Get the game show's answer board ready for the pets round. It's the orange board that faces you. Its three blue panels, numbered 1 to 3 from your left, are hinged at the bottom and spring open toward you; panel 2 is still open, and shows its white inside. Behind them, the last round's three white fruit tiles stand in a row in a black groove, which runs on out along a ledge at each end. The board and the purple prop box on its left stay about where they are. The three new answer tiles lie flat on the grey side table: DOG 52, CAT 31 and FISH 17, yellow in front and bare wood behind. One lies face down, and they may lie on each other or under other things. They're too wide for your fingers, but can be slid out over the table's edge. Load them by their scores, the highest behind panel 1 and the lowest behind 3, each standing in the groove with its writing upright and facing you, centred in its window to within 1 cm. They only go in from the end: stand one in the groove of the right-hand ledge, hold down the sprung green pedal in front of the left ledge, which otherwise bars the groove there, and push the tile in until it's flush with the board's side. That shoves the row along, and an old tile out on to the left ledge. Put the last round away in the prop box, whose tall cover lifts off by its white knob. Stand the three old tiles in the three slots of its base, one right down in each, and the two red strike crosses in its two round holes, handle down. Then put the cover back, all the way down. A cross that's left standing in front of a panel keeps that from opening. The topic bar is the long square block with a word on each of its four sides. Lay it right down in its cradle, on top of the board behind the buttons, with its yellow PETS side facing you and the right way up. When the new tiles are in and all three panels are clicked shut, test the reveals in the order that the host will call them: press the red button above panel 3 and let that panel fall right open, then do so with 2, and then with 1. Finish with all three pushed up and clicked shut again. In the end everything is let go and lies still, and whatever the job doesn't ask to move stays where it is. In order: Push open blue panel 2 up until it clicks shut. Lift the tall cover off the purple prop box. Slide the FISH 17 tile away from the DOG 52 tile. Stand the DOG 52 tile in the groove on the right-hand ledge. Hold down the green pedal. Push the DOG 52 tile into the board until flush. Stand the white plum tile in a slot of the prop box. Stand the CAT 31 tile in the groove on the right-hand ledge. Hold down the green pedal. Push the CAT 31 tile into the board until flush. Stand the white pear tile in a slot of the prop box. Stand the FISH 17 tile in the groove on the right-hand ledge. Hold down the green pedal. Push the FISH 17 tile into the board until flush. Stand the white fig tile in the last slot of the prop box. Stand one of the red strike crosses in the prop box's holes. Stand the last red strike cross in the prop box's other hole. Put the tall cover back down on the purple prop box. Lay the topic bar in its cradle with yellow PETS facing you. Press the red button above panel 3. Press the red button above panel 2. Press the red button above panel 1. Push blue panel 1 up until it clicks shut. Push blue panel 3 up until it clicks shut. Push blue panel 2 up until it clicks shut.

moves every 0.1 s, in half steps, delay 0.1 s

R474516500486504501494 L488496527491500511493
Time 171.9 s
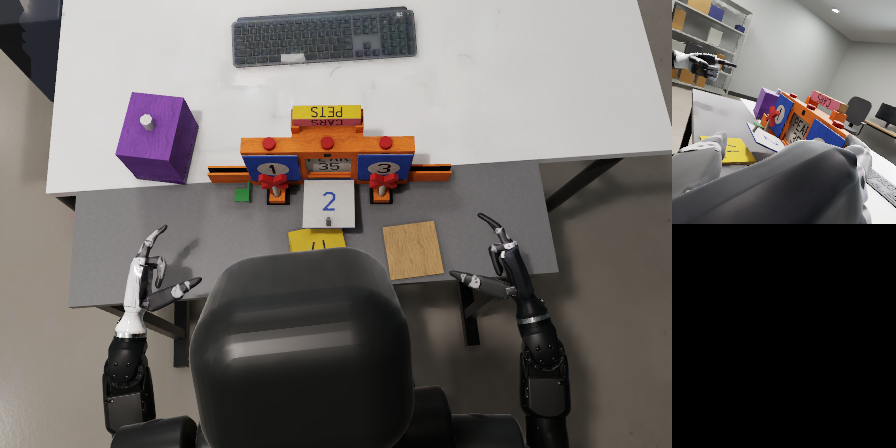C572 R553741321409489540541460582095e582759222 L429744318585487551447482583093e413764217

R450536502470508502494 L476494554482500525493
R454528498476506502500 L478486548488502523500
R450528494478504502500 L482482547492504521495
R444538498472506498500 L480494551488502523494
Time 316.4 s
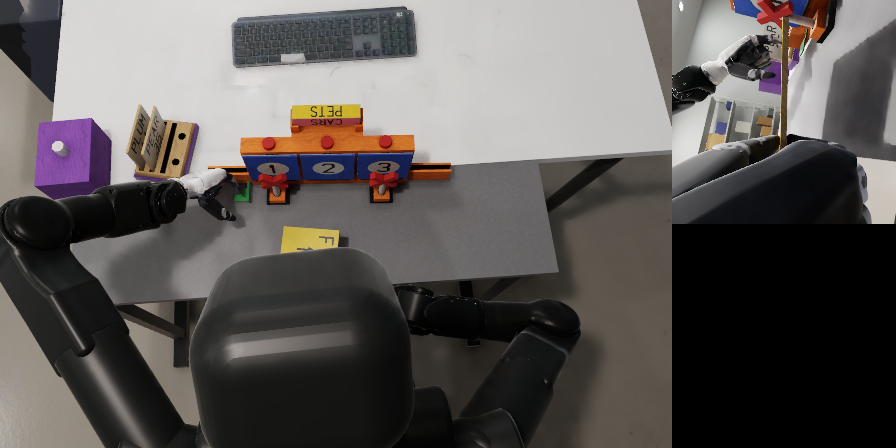C572 R492769315410511543520596517004e586741287 L446769350548584474504528596055e396681308

R561480545522474476500e550390558 Le515490509
R564480551524476474500e548380556
R568480552524476470500 L506496504
R566476551524476472500
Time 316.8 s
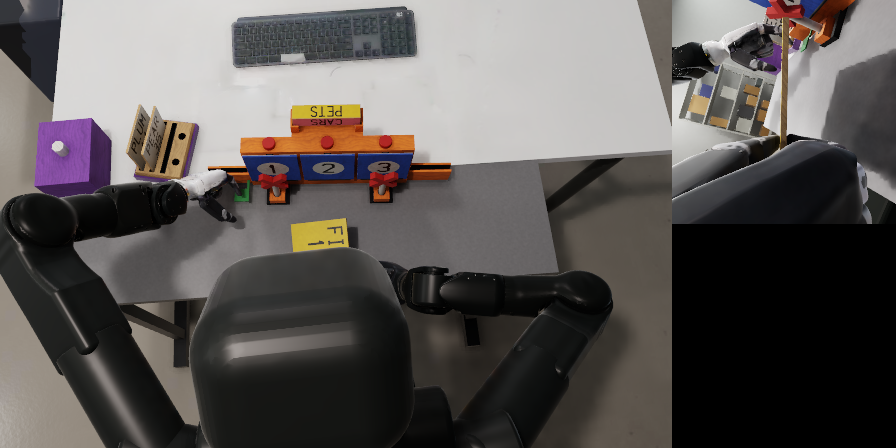C572 R501766320407520530529590532004e593727294 L446770349548583474503528596055e397680309

R564476547522476474500
R565478545522476474500e524398522
R565478545522476474500e519396520
R568476548524476472500
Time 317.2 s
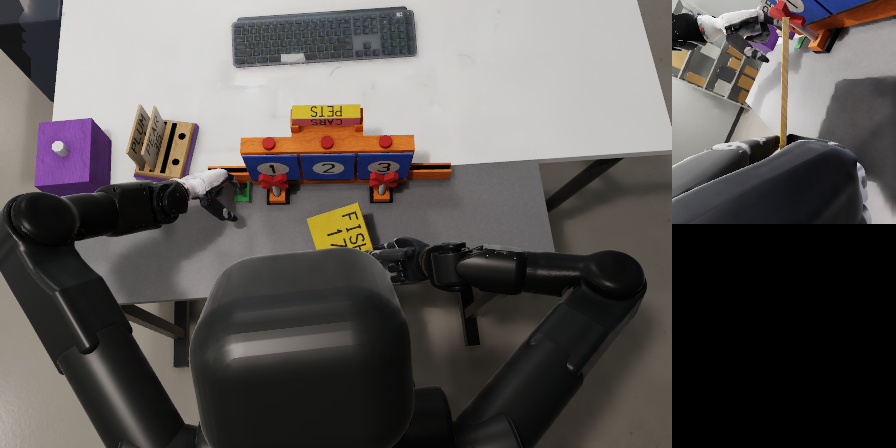C572 R513763327407535514537577552004e598709298 L446769350549584474503528596055e398680309

R568472550524476472500
R567474543522476474500
R567474541522476474500e499392508
R569470542522476474500
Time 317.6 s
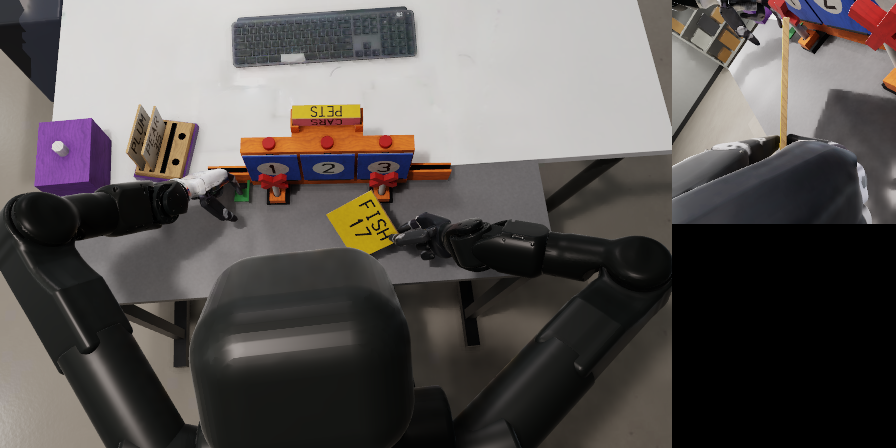C572 R523760333412547505538564567004e600695299 L446769350549583474503528596055e398680309

R567464545524476472500
R567464545524478474500
R565464543522476474500
R565466541522476474500e487424493
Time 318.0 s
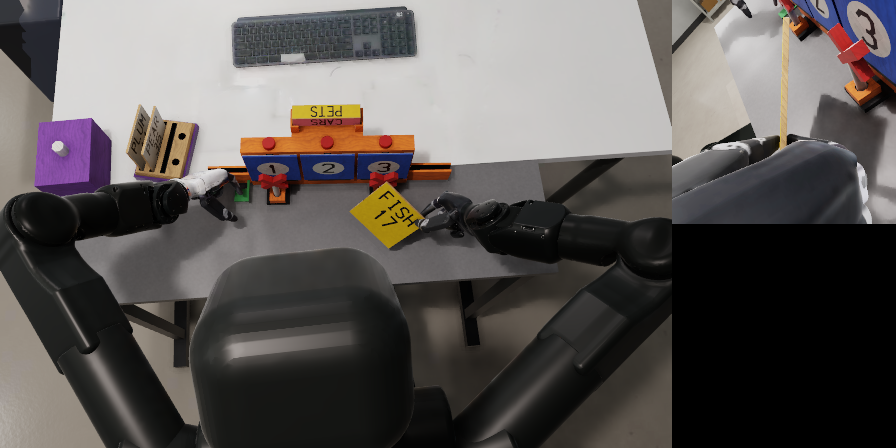C572 R536754340422563497533545583004e599677299 L446769350549583474503528596055e398680309

R563464543522476474500
R561462545522476474500
R558464547522478474500
R556468547520478474500
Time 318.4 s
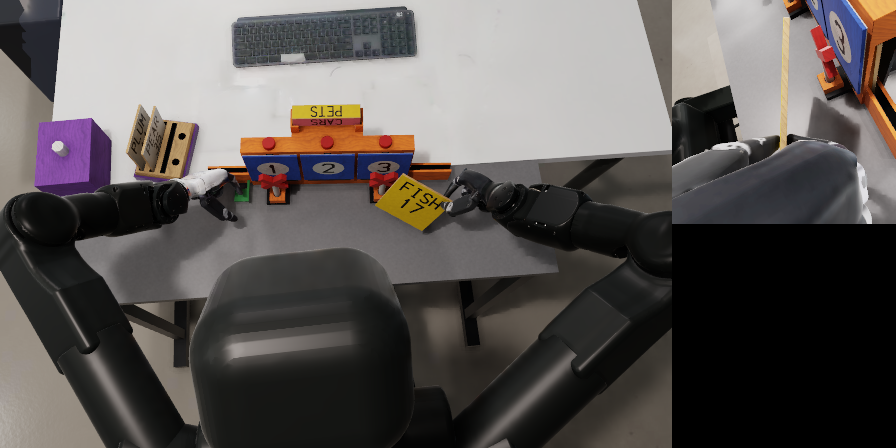C572 R546750347434575494524529593004e598667298 L446769350549583474503528596055e398680309

R554470550520478476500
R552472552520478476500e480464502
R546474558520478476500e473466510
R541474559520478474500
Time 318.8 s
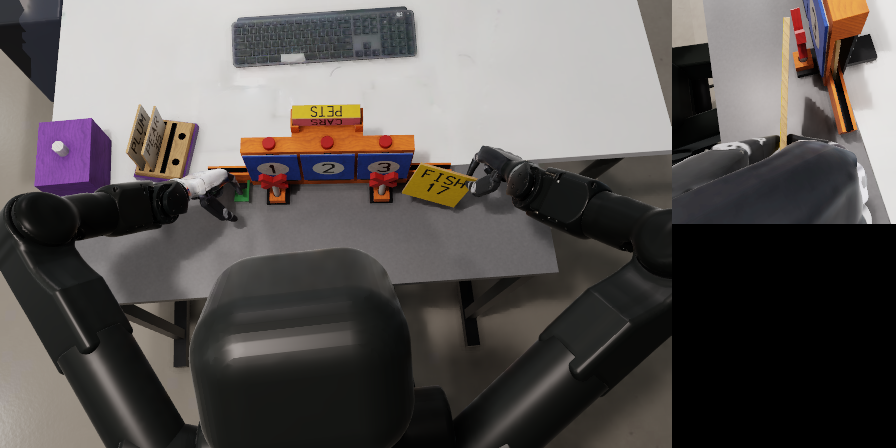C572 R558745356451587496511511599004e596662297 L446769350549583474503528596055e398680309

R517480543513484485500
R511488537509488489500
R513494537509488487500
R513494539511488487500
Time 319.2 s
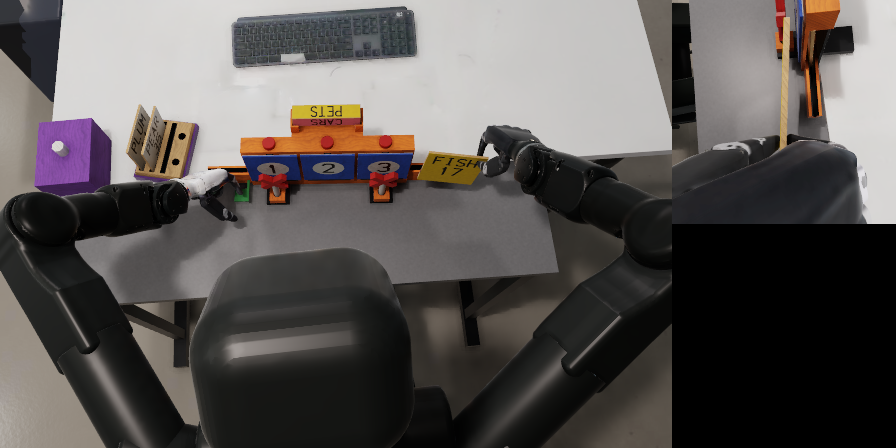C572 R561742364461592499501501600004e593660299 L446769350549583474503528596055e398680309

R510496531507490491500
R509500519502494494500
R503508512
R500516506500498498500
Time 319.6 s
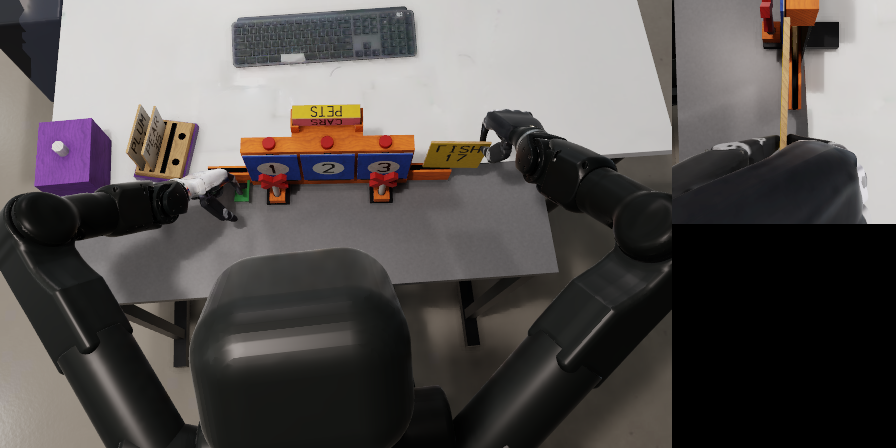C572 R562741369465593501497497600004e591660301 L446769350549583474503528596055e398680309

R498520504
R498520506
R498518506
R496518506500500498500
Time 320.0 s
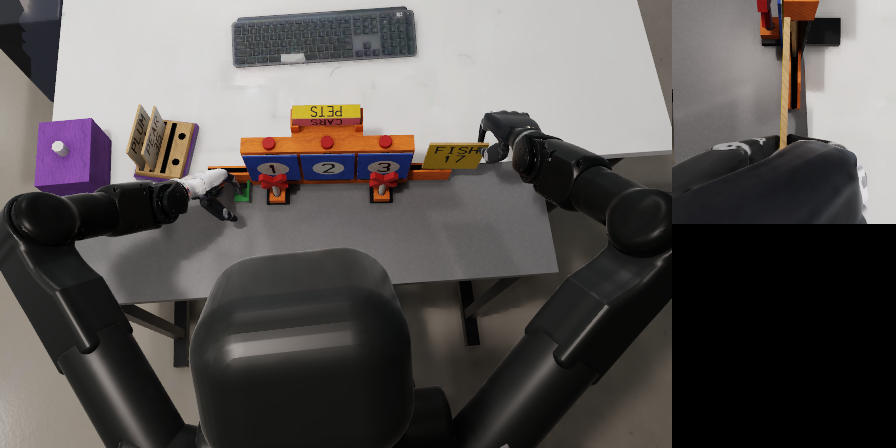C572 R561744369465594500496498600004e590661302 L446769350549583474503528596055e398680309

R498512504
R500506502
R502504502
R502502502
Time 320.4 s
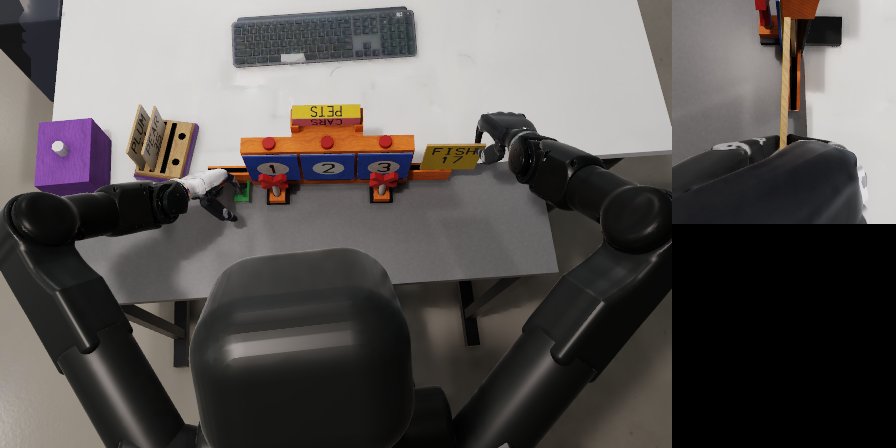C572 R560745370466594500496498600004e589663304 L446769350549583474503528596055e398680309

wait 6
R496506502
R492512505498498500500
R489516507496496502500
R489516507496496502500
R492512503
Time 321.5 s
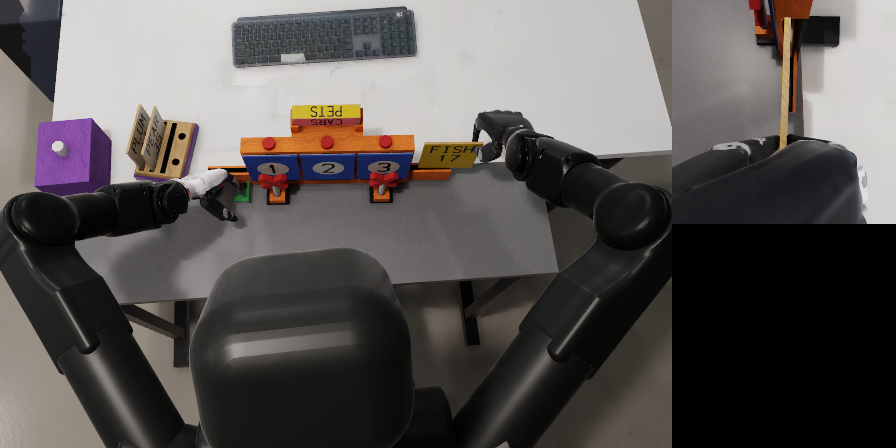C572 R559747372466594499495499600004e587664305 L446769350549583474503528596055e398680309

R492510501
R492510501
R492510501
R490512501
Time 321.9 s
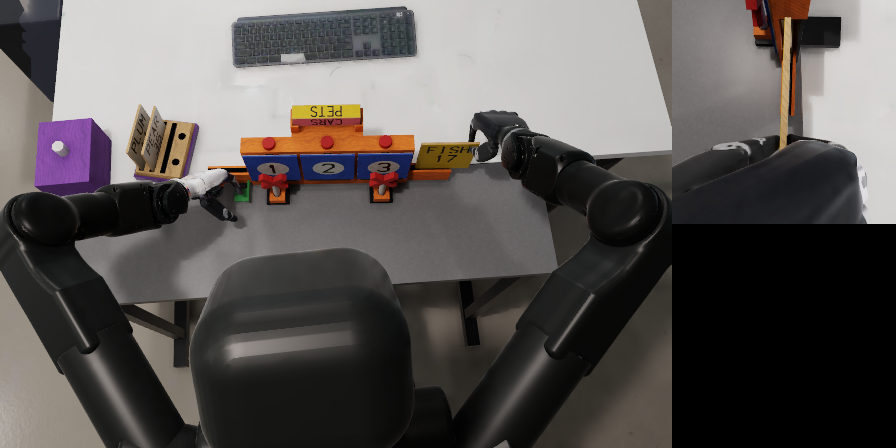C572 R558749372466594498494500600004e586666307 L446769350549583474503528596055e398680309

R494512502
R500512500
R502508498
R500504498
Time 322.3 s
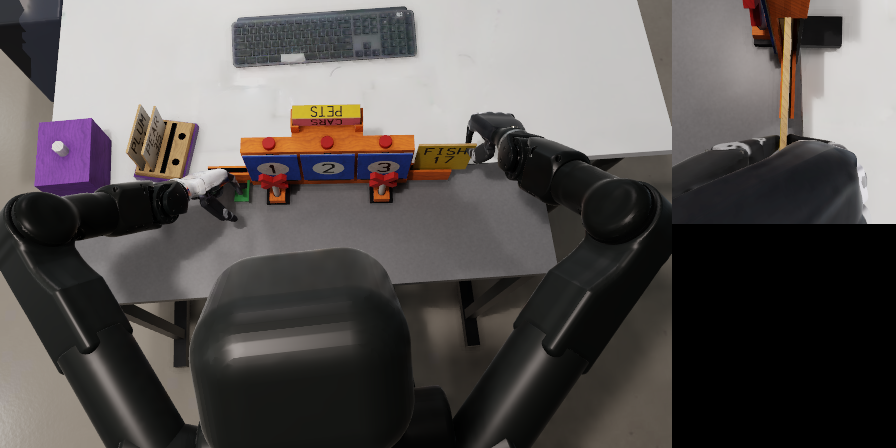C572 R558751372466594498494500600004e586667308 L446769350549583474503528596055e398680309

hold
hold
R498514498 L500514500
R498524498 L500526500
R500522498 L500524500
